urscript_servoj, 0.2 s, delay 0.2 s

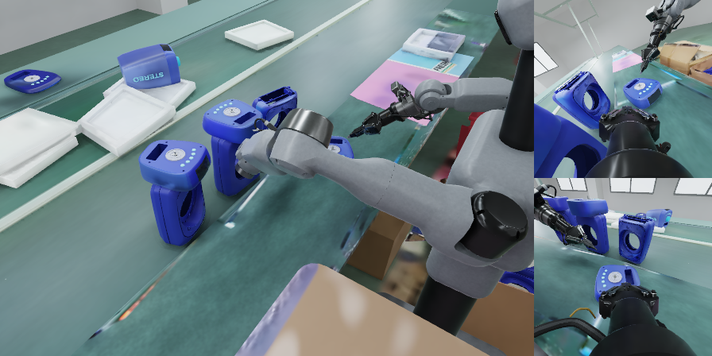R joints -121 15 77 121 70 -31 -7, 465 -329 93, 70 32 -64, 43 -90 3, 0. L joints 135 76 -68 -72 -84 -30 29, 572 -139 101, 6 -87 -48, -93 13 -35, 0. Camera 43 823 888, 43 -64 -64, -83 -56 1
servoj([-2.1041, 0.2675, 1.3425, 2.1125, 1.2163, -0.5481, -0.1158]) # right
rq_move(255) # right
servoj([2.3477, 1.3308, -1.1885, -1.2602, -1.4575, -0.5160, 0.5131]) # left
rq_move(255) # left

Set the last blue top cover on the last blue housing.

servoj([-2.1990, 0.3913, 1.3985, 2.1188, 1.1143, -0.5169, -0.2121]) # right
servoj([2.4972, 1.4259, -1.3173, -1.1084, -1.3763, -0.4820, 0.5193]) # left
